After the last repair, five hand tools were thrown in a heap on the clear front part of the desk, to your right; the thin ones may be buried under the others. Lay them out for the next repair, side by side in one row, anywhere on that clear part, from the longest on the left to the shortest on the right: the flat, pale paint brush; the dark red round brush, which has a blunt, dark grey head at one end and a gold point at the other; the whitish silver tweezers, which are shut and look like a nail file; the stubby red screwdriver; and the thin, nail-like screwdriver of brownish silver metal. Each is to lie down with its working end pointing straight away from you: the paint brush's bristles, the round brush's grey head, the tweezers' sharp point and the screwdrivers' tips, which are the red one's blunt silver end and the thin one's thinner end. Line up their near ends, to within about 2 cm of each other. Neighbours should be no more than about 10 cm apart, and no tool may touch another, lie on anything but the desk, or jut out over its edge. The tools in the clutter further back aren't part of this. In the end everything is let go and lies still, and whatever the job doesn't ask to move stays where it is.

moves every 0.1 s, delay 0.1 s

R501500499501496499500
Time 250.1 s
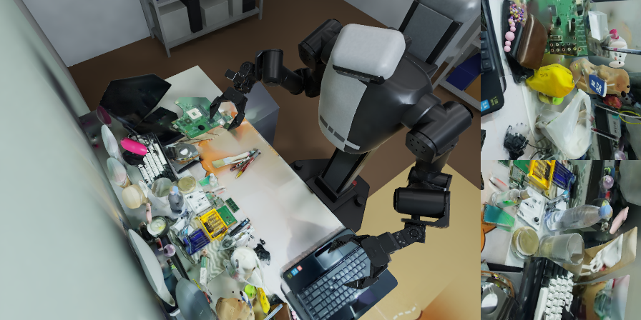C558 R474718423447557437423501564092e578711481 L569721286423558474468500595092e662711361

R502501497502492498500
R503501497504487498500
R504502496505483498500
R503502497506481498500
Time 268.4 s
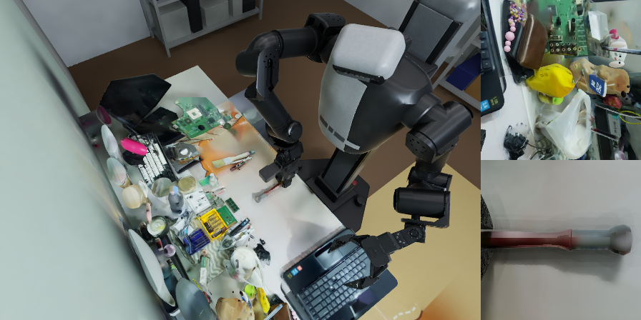C558 R544766384499600500441500581019e509628413 L569721286423558474468500595092e662711361

R500500500500499500508
hold
hold
hold
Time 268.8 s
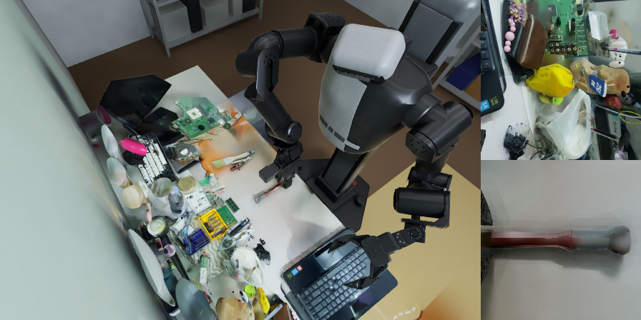C558 R544767384500600500440500580026e509627413 L569721286423558474468500595092e662711361

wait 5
R500490500
R500479500
R498476499500502500500
R497479499
R494485501500509500500
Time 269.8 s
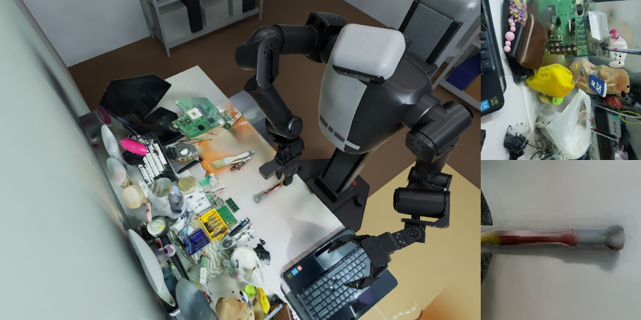C558 R544760384499600500441499581026e508623416 L569721286423558474468500595092e662711361

R492489502499516500500
R491492503499519500500
R492493504500519499500
R492495504500520499500
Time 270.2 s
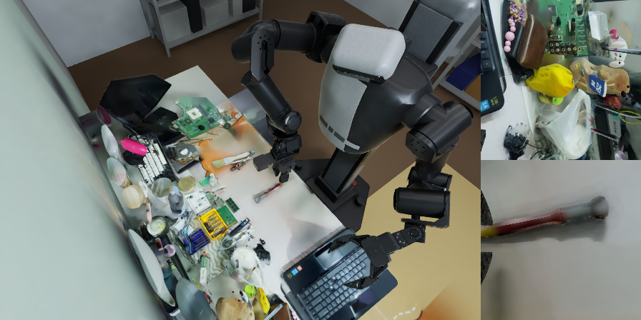C558 R540756385499600500460500592026e505621421 L569721286423558474468500595092e662711361

R491497504500520499500
R492498504499519499500
R491498503499519500500
R492498504500519499500e489516520
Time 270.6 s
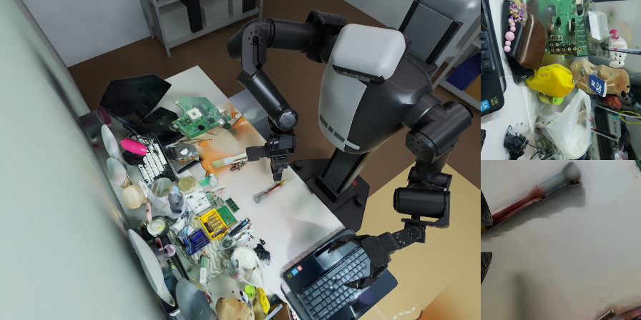C558 R535755387499600500487500599026e501624428 L569721286423558474468500595092e662711361

R492499504500519499500e489517521
R491500505500520499500
R492500504499520499500
R491499503499520499500
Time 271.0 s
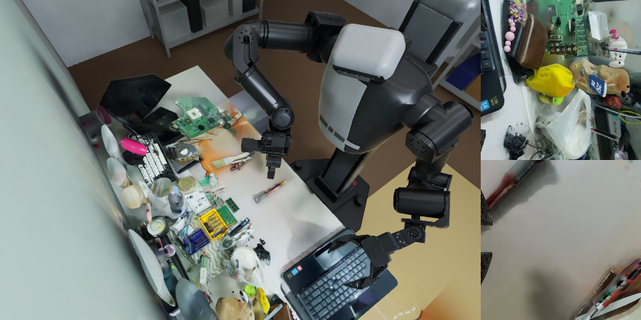C558 R530755390499600500515500599026e497630435 L569721286423558474468500595092e662711361

R491500503499520499500
R490500502499520499500
R490500504500520499500
R489499503500520500500
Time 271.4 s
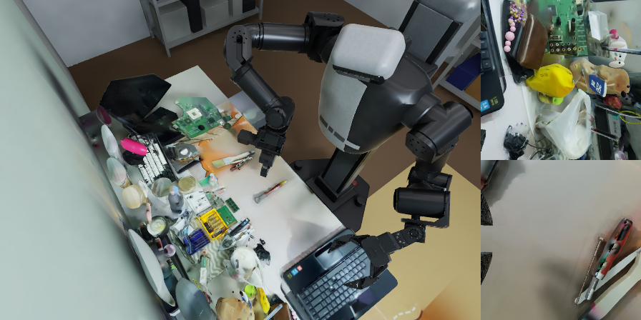C558 R526755392499600500542500591026e495636441 L569721286423558474468500595092e662711361

R490499502499519500500
R490500502499519499500
R490500504499520499500
R489500503499521499500e499510510
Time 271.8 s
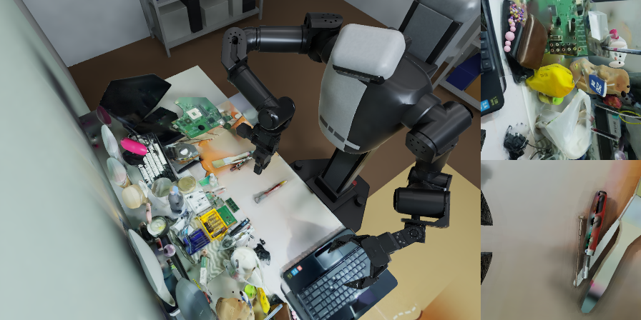C558 R521754394499600500565501576026e494642447 L569721286423558474468500595092e662711361

R490500503500520499500e500507508
R486499502500520500500
R488499503499520500500
R489500504499520499500
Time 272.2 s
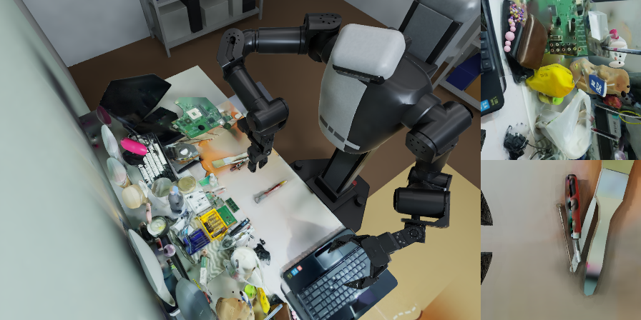C558 R517754395499600500584501554026e494646451 L569721286423558474468500595092e662711361

R489500504500520499500e499498508
R487500504500521500500e499493506
R483499505500520501500
R485500506500520500500
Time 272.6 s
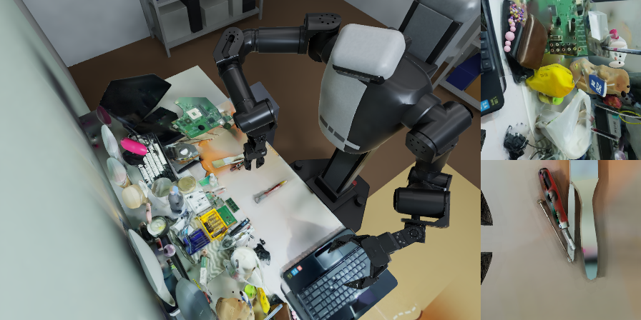C558 R512754397499600500596501528026e494648454 L569721286423558474468500595092e662711361

R487500506500520500500
R487500505500520500500
R487501506500520499500
R487501507500520499500
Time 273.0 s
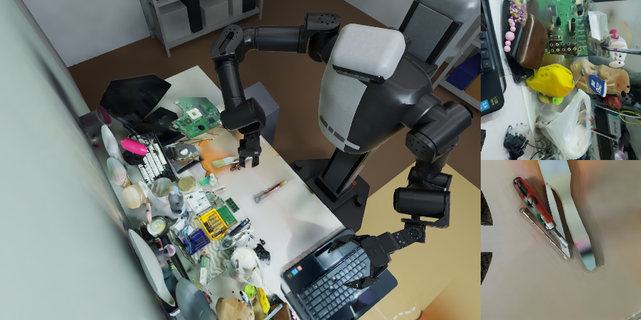C558 R507754399499600500600501501026e494648459 L569721286423558474468500595092e662711361

R487501507500521500500
R488501506500521500500
R488502507500520500500
R488502508500520500500
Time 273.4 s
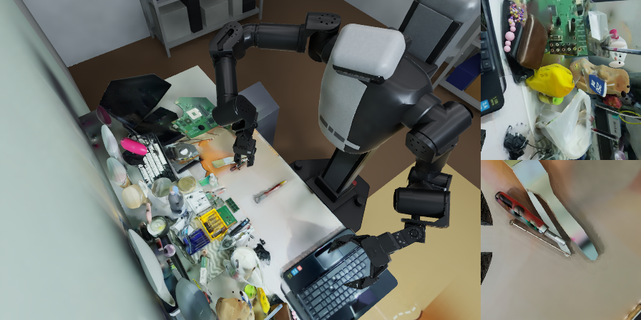C558 R502754401499600499596501472026e494648464 L569721286423558474468500595092e662711361

R488502508500520499500
R488502507501520499500
R487502507501520500500
R493502505500511500500
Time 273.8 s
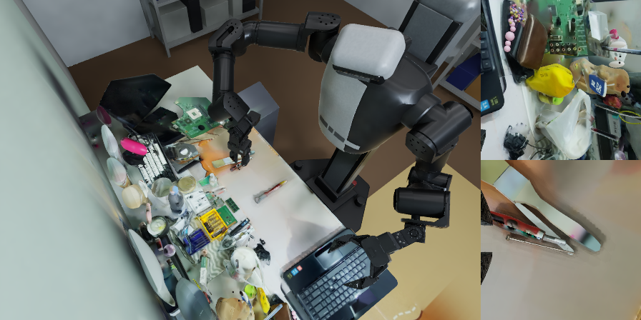C558 R498754403499600500584500446026e495649469 L569721286423558474468500595092e662711361

R495503505500510500500
R494503503500512499500
R494503505500512499500
R495502504500507500500
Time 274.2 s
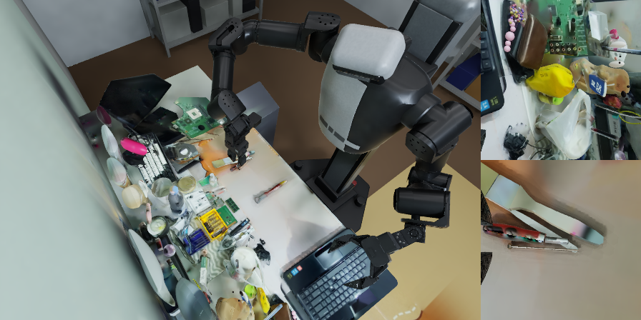C558 R495755404500600500575500433026e495649472 L569721286423558474468500595092e662711361

R498503503500505500500
R498503502500506500500
R498504503500506499500
R498505503500506499500
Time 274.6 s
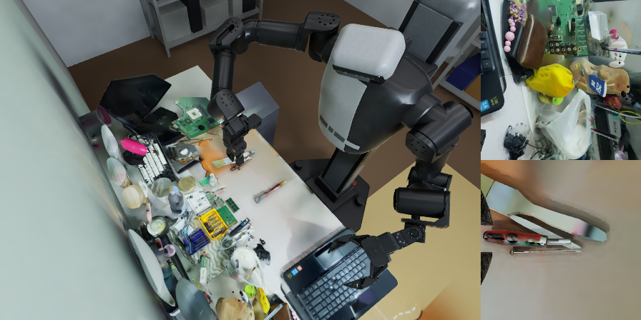C558 R493756405499600500569500427026e496650473 L569721286423558474468500595092e662711361

R498504502500505500500
R499502502
hold
hold
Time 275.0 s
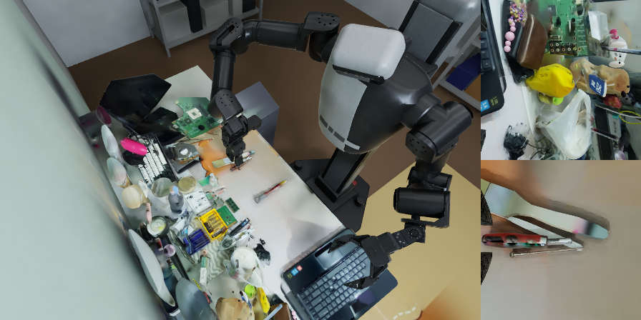C558 R493757405499600500565500424026e496651474 L569721286423558474468500595092e662711361

hold
R500507501
R500513500
R501516500
R501515500
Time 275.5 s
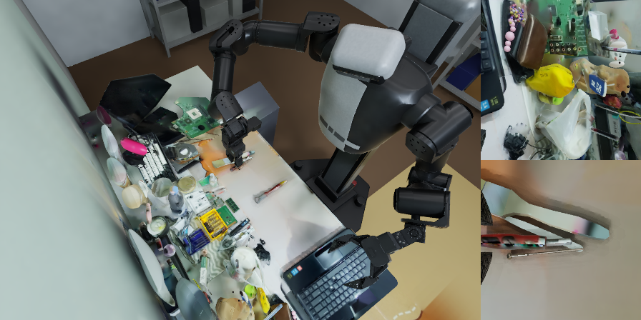C558 R493761405499600500565500424026e496652473 L569721286423558474468500595092e662711361

R501515500
R501516500
R501512500
R500508500
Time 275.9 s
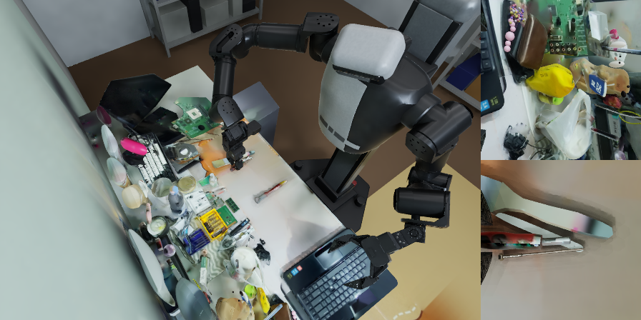C558 R493767405499600500565500424026e496654472 L569721286423558474468500595092e662711361

R500503499500500500473
R500501499500500500473
R500500500500500500481
R500500500500500500485
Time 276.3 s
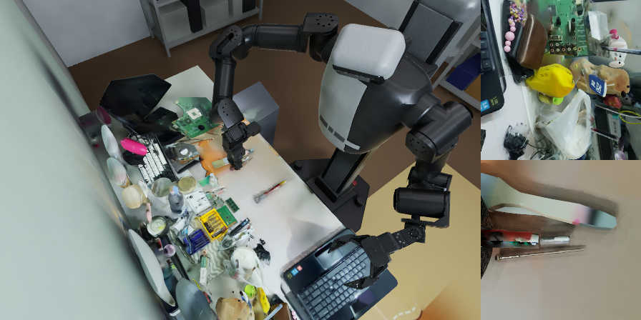C558 R493767405499600500565500424016e496655471 L569721286423558474468500595092e662711361

R500501500500500500485
R500501500500500500485
R500495500
R500489500
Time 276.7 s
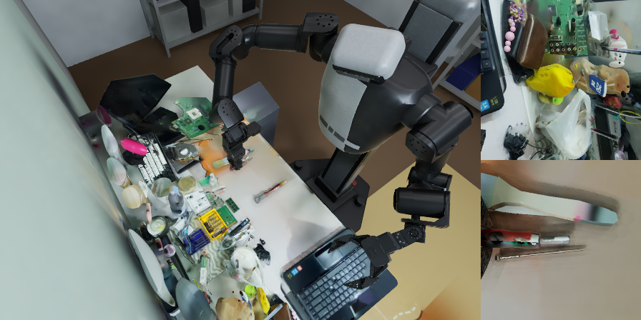C558 R493767405499600500565501424016e496654471 L569721286423558474468500595092e662711361

R500479499
R499472498
R498471497
R497474497
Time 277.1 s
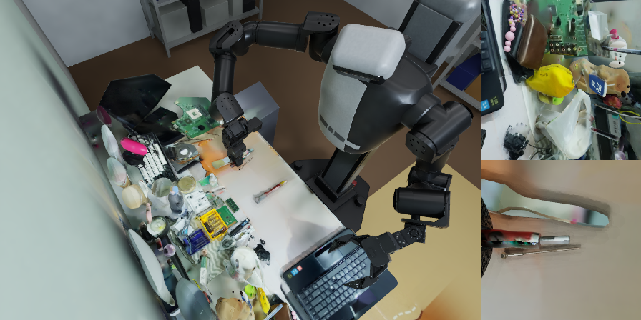C558 R493758406500600501565501424016e496652474 L569721286423558474468500595092e662711361

R498484498
R498493498e501502504
R499498499e501504502
hold
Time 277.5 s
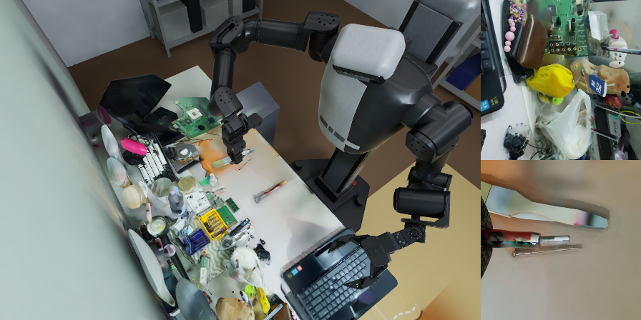C558 R493755405499600500565501424016e496650475 L569721286423558474468500595092e662711361

hold
hold
R503499500500494500490
R506499499500488500490
R508499497499484500490
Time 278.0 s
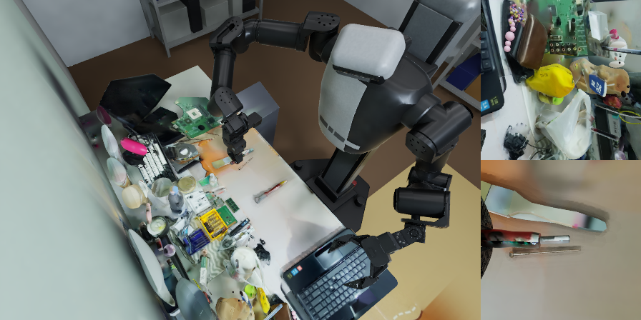C558 R494754406499600500569501428016e496650475 L569721286423558474468500595092e662711361

R508500498500482500490
R509499498500481500490
R509499497500480500490
R509499497500480500490
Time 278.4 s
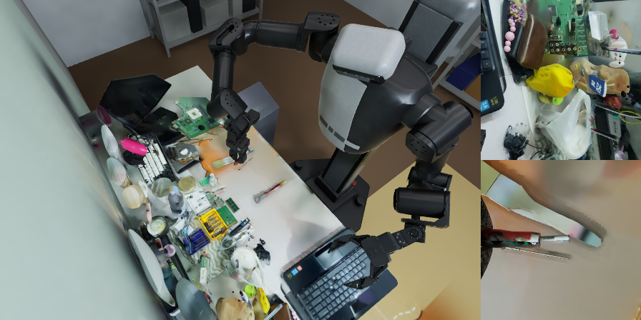C558 R497755406500600500585501448016e495650471 L569721286423558474468500595092e662711361

R509499496500481500490
R508499496499481500490
R509499497499480500490
R509498497500480500490
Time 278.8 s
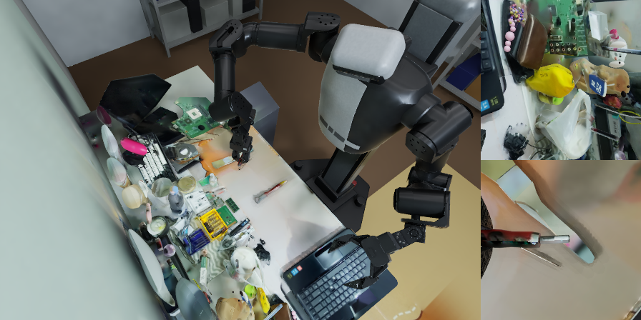C558 R500755405499600500597501477016e494649467 L569721286423558474468500595092e662711361

R510498496500480500490
R509498496499480500490e500503494
R510499497499480500490
R512500497500481499490
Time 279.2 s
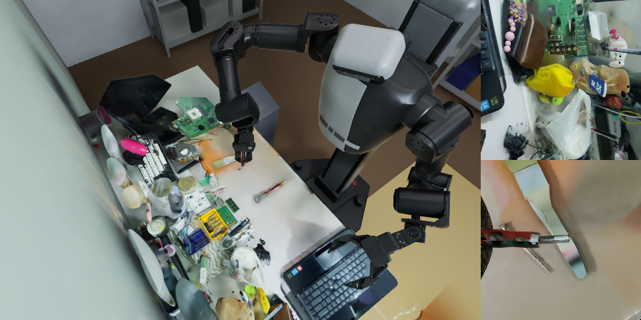C558 R503754405499600500600501502016e494649465 L569721286423558474468500595092e662711361

R512500497500480499490
R511499498500480500490
R511499499500480500490e498484492
R511500499500480500490e497480491
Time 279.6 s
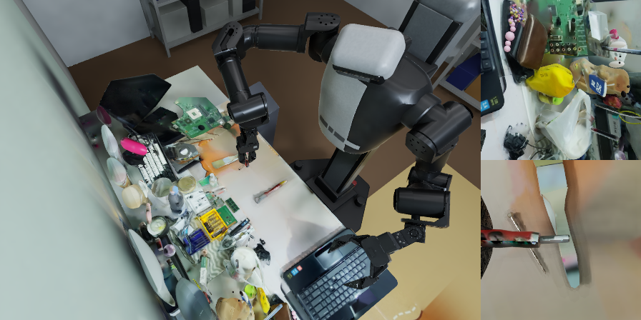C558 R507754404500600500596500529016e494648463 L569721286423558474468500595092e662711361

R508499501501480501490
R509500502501480501490
R510500500500480500490
R510500501500480500490
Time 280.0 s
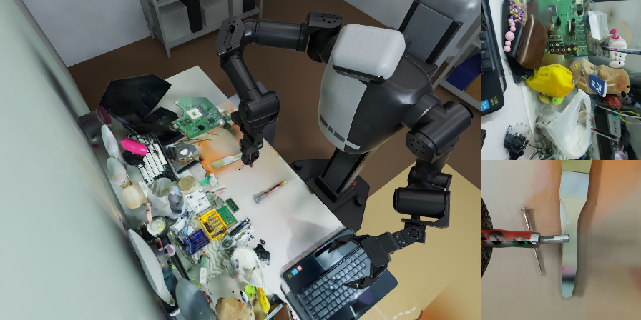C558 R510754404499600500584501555016e493642461 L569721286423558474468500595092e662711361

R509500501501480500490
R510500502501480500490
R509500502501480500490
R509500503501480500490
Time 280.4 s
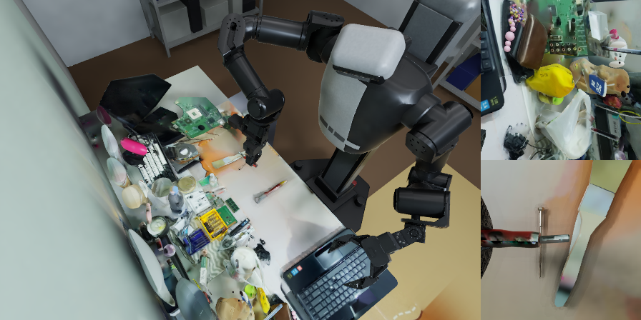C558 R514754403500600500562500578016e493635458 L569721286423558474468500595092e662711361

R508500502500480500490
R508501502500481500490
R508501503501481501490
R509500502501480501490
